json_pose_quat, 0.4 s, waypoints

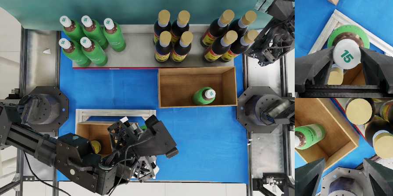R 185 -286 336, 5 27 -96, 78 -61 -13, 48. L -79 23 342, 18 -29 -94, -84 -54 0, 29. Camera 3 2 870, 6 2 -100, 0 -100 -2
{"right": {"position": [0.185, -0.286, 0.336], "rotation": [0.114, -0.894, -0.425, -0.084], "gripper": 0.048}, "left": {"position": [-0.079, 0.023, 0.342], "rotation": [0.085, 0.865, -0.470, 0.153], "gripper": 0.029}}

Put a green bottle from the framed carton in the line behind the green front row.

{"right": {"position": [0.122, -0.248, 0.314], "rotation": [0.218, -0.756, -0.597, -0.156], "gripper": 0.047}, "left": {"position": [0.081, 0.051, 0.325], "rotation": [0.084, 0.862, -0.475, 0.154], "gripper": 0.000}}
